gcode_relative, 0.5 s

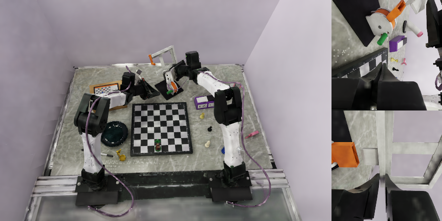R 602 -68 154, 55 67 -50, 44 28 85, 11. L 460 29 102, 49 -76 -42, 0 -49 87, 0. Camera -173 22 953, 52 -4 -86, -4 -100 2

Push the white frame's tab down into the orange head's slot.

T1 G91 G1 X-0.3 Y0.3 Z-0.4 A0.0 B0.0 C0.0 S0.0
T2 G91 G1 X0.0 Y0.0 Z0.0 A0.0 B0.0 C0.0 S0.2
